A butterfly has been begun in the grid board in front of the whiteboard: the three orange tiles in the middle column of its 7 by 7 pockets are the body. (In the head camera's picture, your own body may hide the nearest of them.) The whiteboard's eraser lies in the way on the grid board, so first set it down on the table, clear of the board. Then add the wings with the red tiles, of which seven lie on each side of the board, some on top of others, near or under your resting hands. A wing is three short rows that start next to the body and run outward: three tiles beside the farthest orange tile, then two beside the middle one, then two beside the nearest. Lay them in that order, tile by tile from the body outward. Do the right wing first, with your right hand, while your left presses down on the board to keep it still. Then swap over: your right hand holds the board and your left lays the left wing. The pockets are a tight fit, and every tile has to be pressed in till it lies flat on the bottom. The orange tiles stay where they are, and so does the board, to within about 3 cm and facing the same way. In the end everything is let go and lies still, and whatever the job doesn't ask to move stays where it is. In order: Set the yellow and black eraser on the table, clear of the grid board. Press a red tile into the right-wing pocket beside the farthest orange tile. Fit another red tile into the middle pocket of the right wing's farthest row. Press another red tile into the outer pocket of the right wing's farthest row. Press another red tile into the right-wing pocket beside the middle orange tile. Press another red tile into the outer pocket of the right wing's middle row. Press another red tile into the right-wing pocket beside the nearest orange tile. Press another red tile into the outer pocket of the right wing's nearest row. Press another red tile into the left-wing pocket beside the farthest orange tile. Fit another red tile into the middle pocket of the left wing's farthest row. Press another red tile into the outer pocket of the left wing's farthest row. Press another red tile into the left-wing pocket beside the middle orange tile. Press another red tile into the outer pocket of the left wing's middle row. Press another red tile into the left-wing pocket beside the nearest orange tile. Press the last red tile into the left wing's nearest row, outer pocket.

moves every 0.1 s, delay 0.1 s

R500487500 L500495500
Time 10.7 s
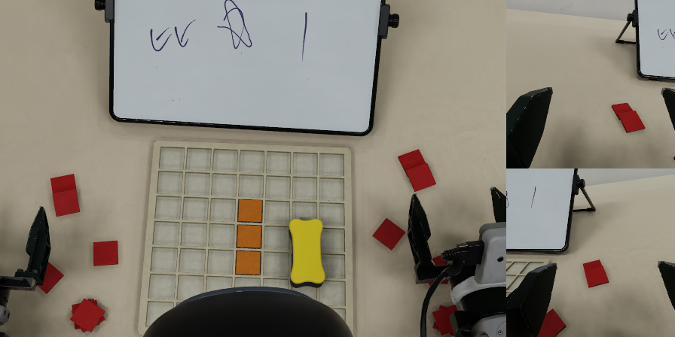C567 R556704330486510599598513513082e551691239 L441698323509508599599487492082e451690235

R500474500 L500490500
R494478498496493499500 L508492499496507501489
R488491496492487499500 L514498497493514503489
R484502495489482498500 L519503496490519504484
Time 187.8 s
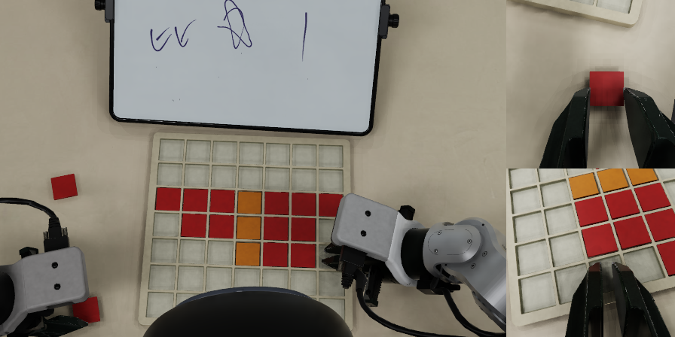C567 R522716317431569520528500596009e575667269 L464712302554584510519500402024e422654264

R501503497 L534492511495506506490
R500503497 L532498511494506508490
R500503497 L529502510494505509490
R501503497 L529504512494505509490
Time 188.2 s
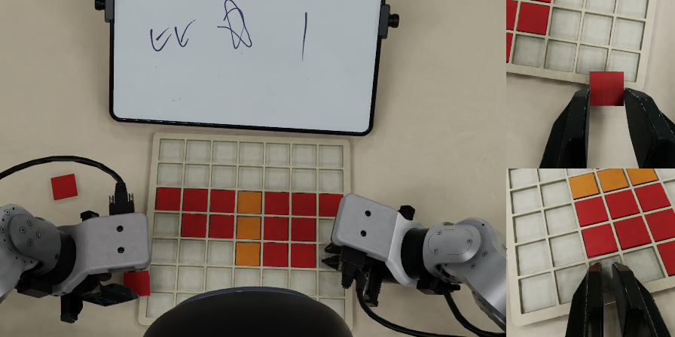C567 R522716317431569520528500596009e575667269 L477710307550587501510495401024e427658274

R501503497 L527504513495505509490
R500503497 L522505512496504508490
R501503497 L517506511497503507490
R501503497 L514505510498502506490
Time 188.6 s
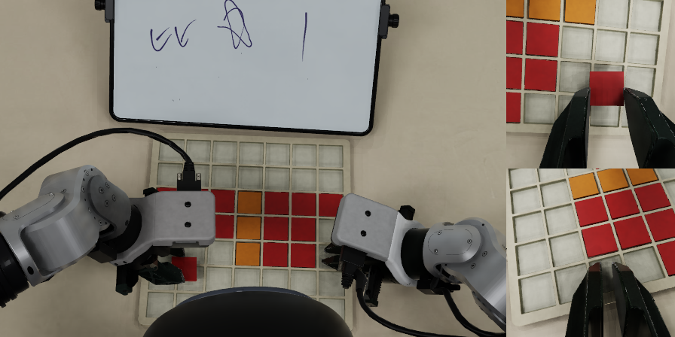C567 R522716317431569520528500596009e575667269 L487711311543590492504490401024e437660285

R500503497 L512503509499502505490
R500503497 L510502508500502504490
R501503497 L508501507500502503490
R501503497 L507500506
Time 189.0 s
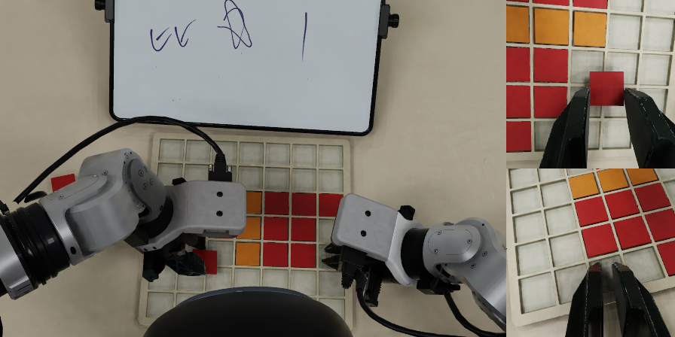C567 R522716317431569520528500596009e575667269 L491713313538592489501487401024e443660289

R500503497 L507499506500501501490
R500503497 L506498505
R501503497 L505500505
R501503497 L504503505
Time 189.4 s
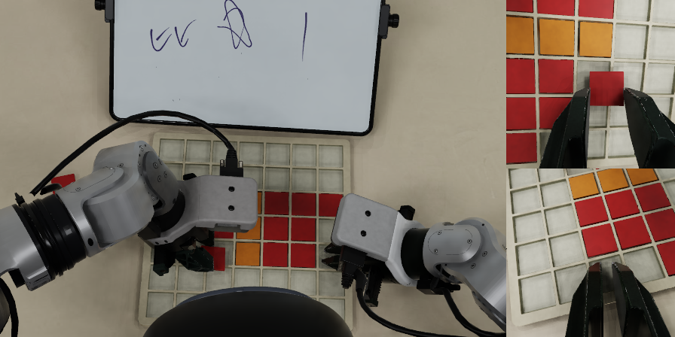C567 R522716317431569520528500596009e575667269 L493713314537592488501486401024e446661291

R500503497 L504502504
R500503497 L503501503
R501503497 L502499502
R501503497 L502499502
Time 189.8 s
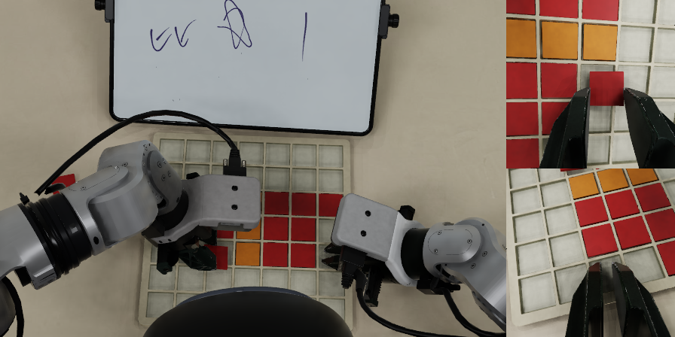C567 R522716317431569520528500596009e575667269 L493714314537592488501486401024e446661291

R500503497 L502499502
R500503497 L502499502
R501503497 L501499502
R501503497 L501499502
R500503497 L501499501
R501503497
R501503497
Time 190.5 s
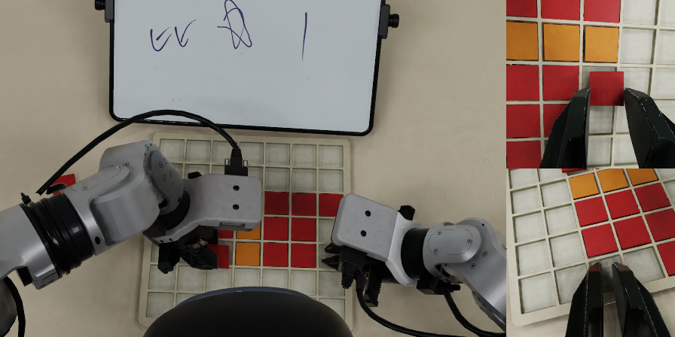C567 R522716317431569520528500596009e575667269 L493714315537592488501487401024e447661291

R500503497
R501503497
R501503497 L501499502
R501503497 L501500503
R500503497 L501500504
R500503497 L500501503
R501503497 L501501502
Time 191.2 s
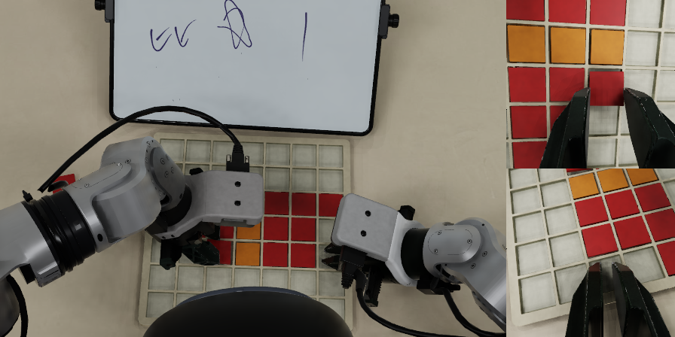C567 R522716317431569520528500596009e575667269 L494714316537592489501488401024e447661292

R501503497 L502501502
R500503497 L502501502
R500503497 L501500502
R501503497 L501500502
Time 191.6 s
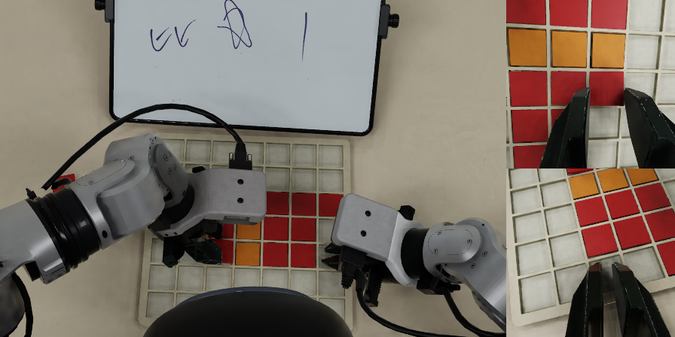C567 R522716317431569520528500596009e575667269 L495714316537592488501486401024e448661292

R501503497 L501500502
R500503497 L501500502
R500503497
R501503497
R500503497
R500503497
R500503497
R500503497 L501500501501501500514
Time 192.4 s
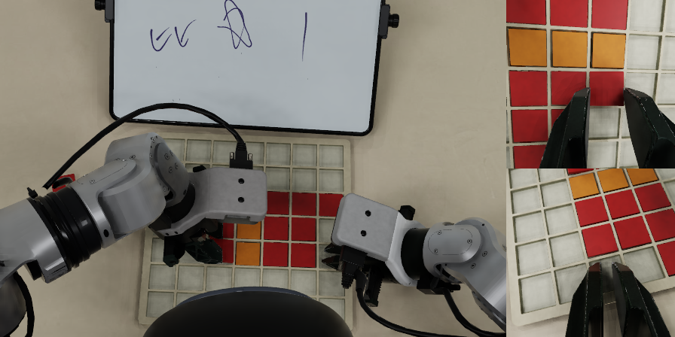C567 R522716317431569520528500596009e575667269 L495714316537592488501487401026e449661292

R500503497 L501500501501501500509
R500503497
R500503497 L498501497
R500503497 L498501498
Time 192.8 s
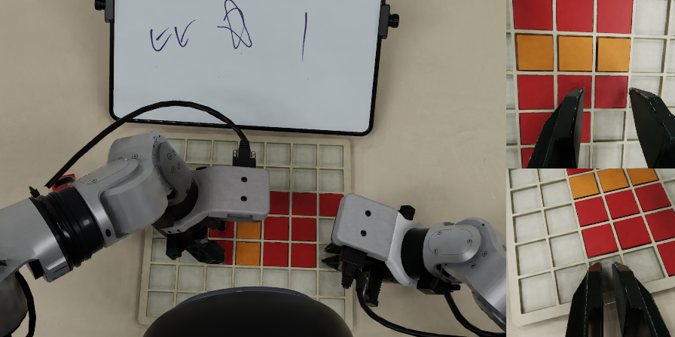C567 R522716317431569520528500596009e575667269 L495714317537592489500489401034e449661292

R500503497 L498501498
R500503497 L499496498
R500503497 L499492499
R500503497 L500492499
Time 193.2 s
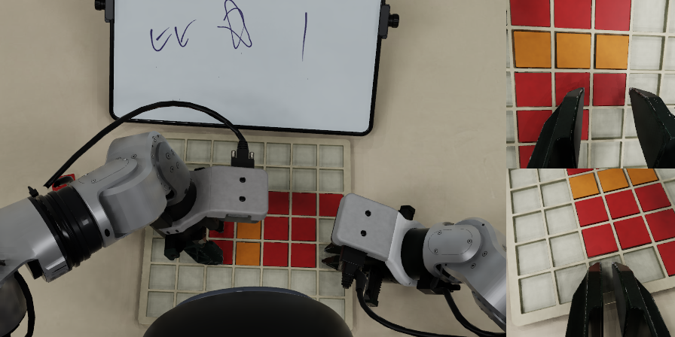C567 R522716317431569520528500596009e575667269 L494713317536593489500488401034e449660292

R500503497 L502495499
R500503497 L502497499
R500503497 L502498500
R500503497 L502498500
R500503497 L502498500
R500503497 L502498500
R500503497 L501498500
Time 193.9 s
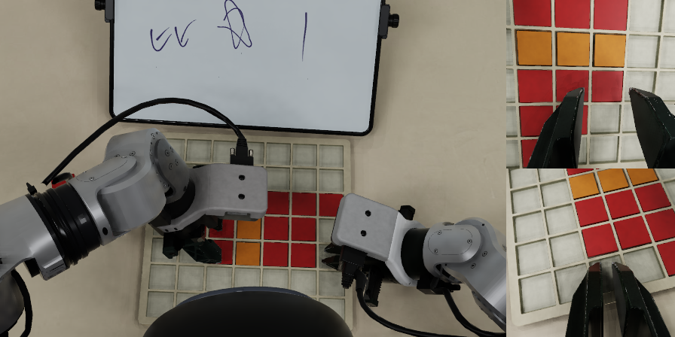C567 R522716317431569520528500596009e575667269 L495712317537592489500488401034e448660292

R500503497
R500503497
R500503497
R500503497
R500503497 L502505498500500500475
R500503497 L504510497500500500475
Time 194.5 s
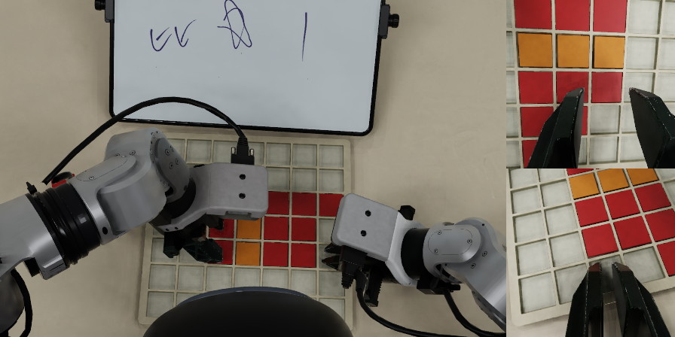C567 R522716317431569520528500596009e575667269 L495712317537592488500488401021e449660292

R500503497 L504511497500499500488
R500503497 L501511499
R500503497 L498509500
R500503497 L498508500
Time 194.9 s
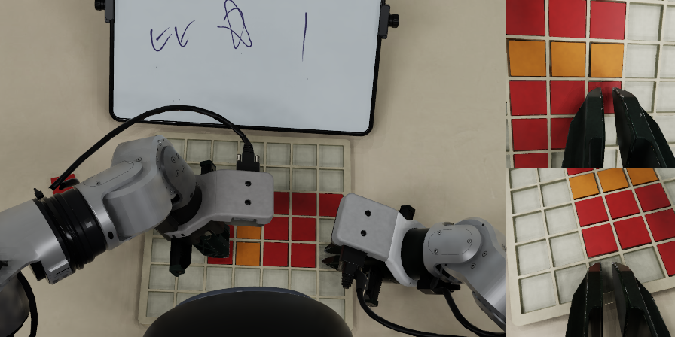C567 R522716317431569520528500596009e575667269 L496714316538592488500487401008e449661292

R500503497 L498506500
R500503497 L498505500
R500503497 L498499500
R500503497 L498494500
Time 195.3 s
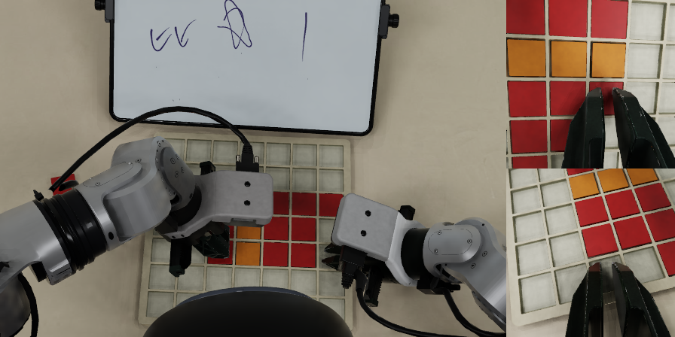C567 R522716317431569520528500596009e575667269 L496715316538592489500488401008e449661292

R500503497 L496489501500497501500
R500503497 L494486502500493500500
R500503497 L490488504501486498500
R500503497 L487491507502481497500
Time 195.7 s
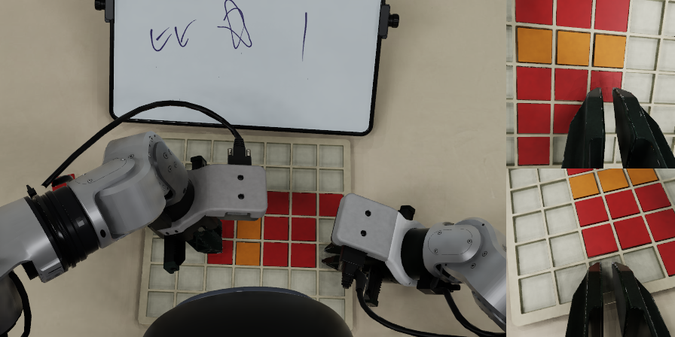C567 R522716317431569520528500596009e575667269 L493711317538592494512489401008e446661291

R500503497 L484495508502478497500
R500503497 L484496509502478497500
R500503497 L484496509502478497507
R500503497 L484496510502478497507
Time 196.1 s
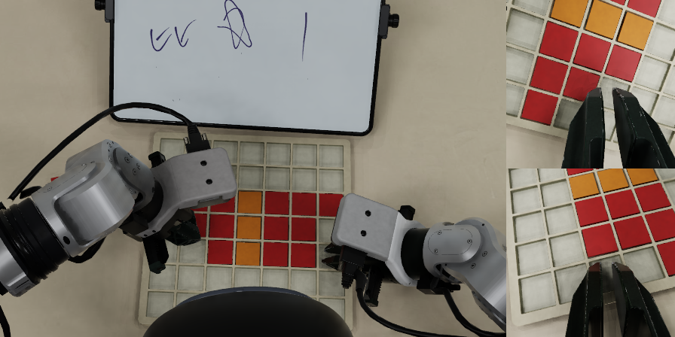C567 R522716317431569520528500596009e575667269 L486710320541591507538490408013e441664287

R500503497 L483497510502477498508
R500503497 L482497510503477498505
R500503497 L482497510503477498507
R500503497 L483496510504478498505
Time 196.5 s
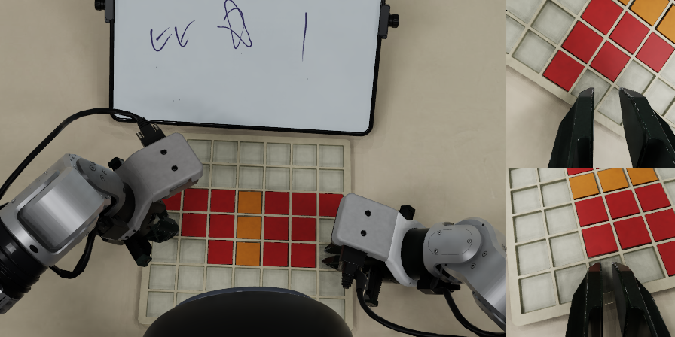C567 R522716317431569520528500596009e575667269 L480710323538590521562492422022e440668283

R500503497 L482497510503478499507
R500503497 L481497509503478499505
R500503497 L481498509503477499507
R500503497 L480498509504477500505
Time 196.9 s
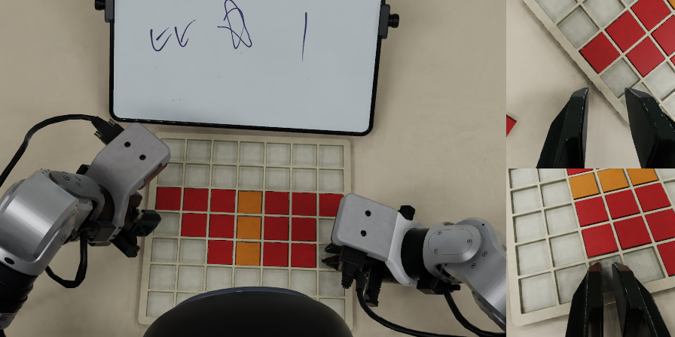C567 R522716317431569520528500596009e575667269 L473710327531588535581495442030e440674279

R500503497 L480498508503478500507
R500503497 L482500506502479499505
R500503497 L483501505502479499507
R500503497 L483501506502478499506
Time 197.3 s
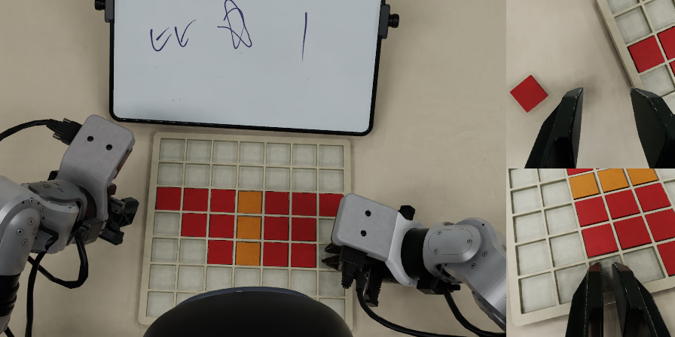C567 R522716317431569520528500596009e575667269 L466709330519587546594497466038e442678277

R500503497 L482501506502478500507
R501503497 L482502506502478500505
R500503497 L481503506502478501500
R500503497 L481504506502478501500e499505493
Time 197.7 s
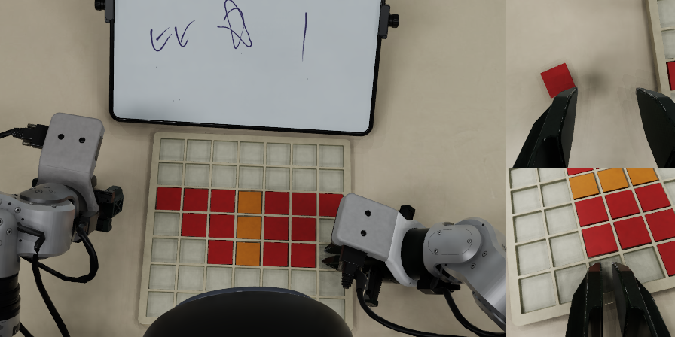C567 R522716317431569520528500596009e575667269 L460710332507585552599498490044e445681275

R500503497 L487503503501486501500e491499494
R500503497 L491504502501489501500
R500503497 L496506502501490500500
R500503497 L493507502501488501500
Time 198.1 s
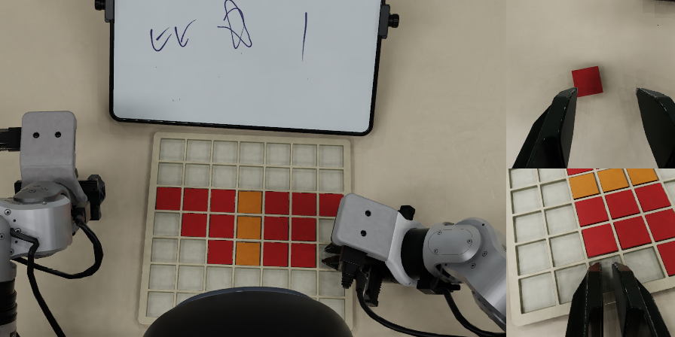C567 R522716317431569520528500596009e575667269 L456710334497584554600499508044e444681274

R500503497 L494506501500491501500
R500503497 L494506500500494501500e495499497
R500503497 L495508500500495501500e494499497
R500503497 L498510499500496501500
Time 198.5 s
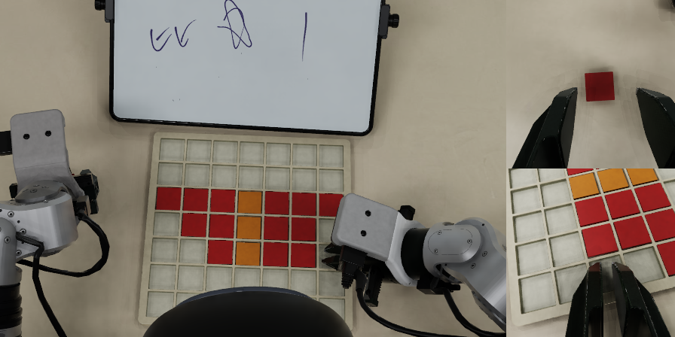C567 R522716317431569520528500596009e575667269 L452712335489583555598500520044e445682273

R500503497 L501510500500496500500
R500503497 L499509500500497501500
R500503497 L500506499
R500503497 L501504498
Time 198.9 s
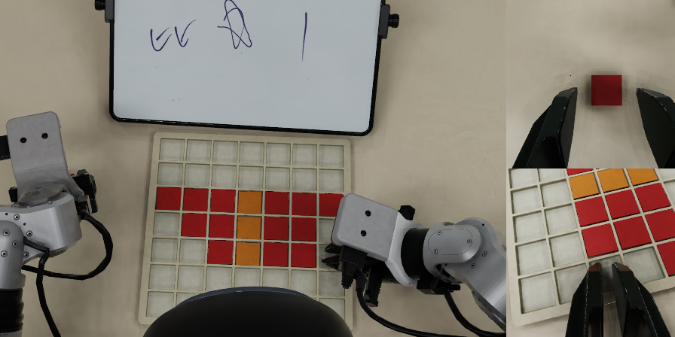C567 R522716317431569520528500596009e575667269 L451714336487583555597500524044e444683273

R500503497 L502503497
R500503497 L502503497
R500503497 L503503498
R501503497 L503502499
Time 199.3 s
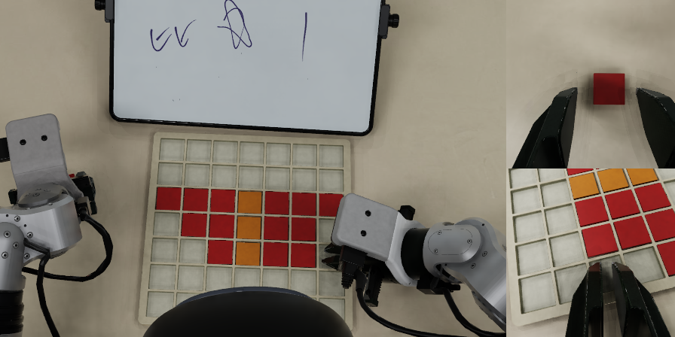C567 R522716317431569520528500596009e575667269 L451714335487583554597500524044e444683272

R500503497 L502501499
R500503497
R500503497
R500503497
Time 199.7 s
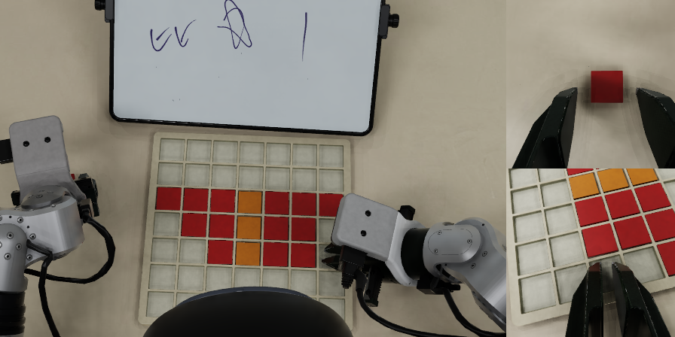C567 R522716317431569520528500596009e575667269 L452714335487583554597501523044e445683272

R500503497
R500503497 L500504501500500500495
R500503497 L499508502499499500495
R500503497 L498508502499499500493
R500503497 L498506501
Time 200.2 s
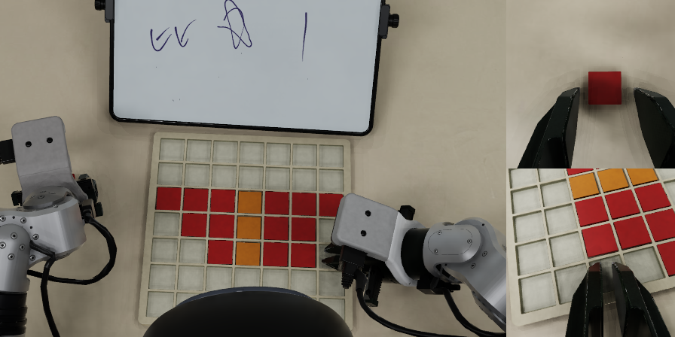C567 R522716317431569520528500596009e575667269 L452716335487583554597500523037e445683272

R500503497 L499501501500500500495
R500503497
R501503497
R500503497 L498501500
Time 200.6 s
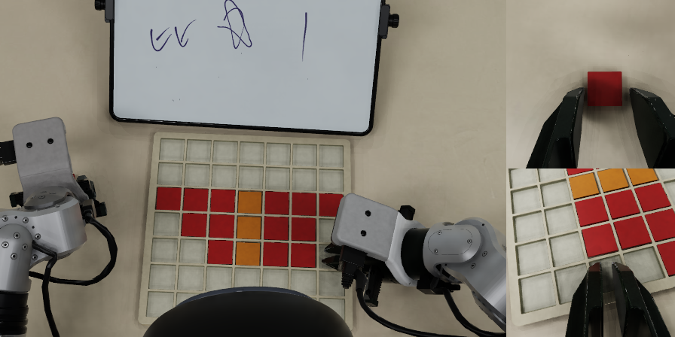C567 R522716317431569520528500596009e575667269 L452717336487583554597500523034e445683272

R500503497
R500503497
R500503497 L499500500500500501479
R500503497 L499501499500500501479
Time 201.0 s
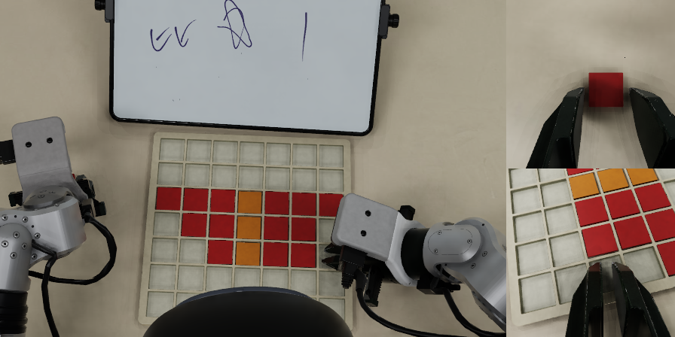C567 R522716317431569520528500596009e575667269 L452717336487583554597500523024e445683272

R500503497 L499501499500500501489
R500503497 L499500499500500500489
R500503497 L499501499500500500489
R500503497 L500497499
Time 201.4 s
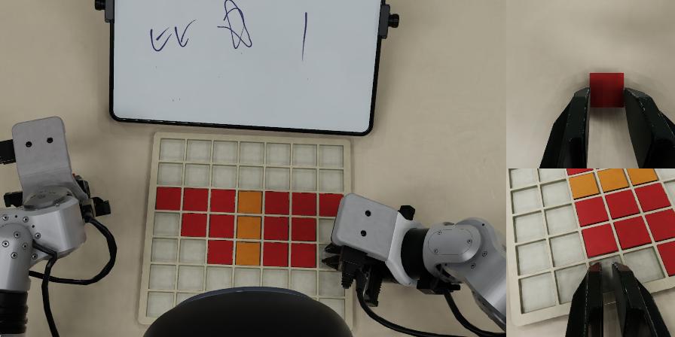C567 R522716317431569520528500596009e575667269 L452716336486583554597501523024e445683272

R501503497 L500493499
R500503497 L503487498499503499490
R500503497 L508481499500507498490
R500503497 L512482498500514497490
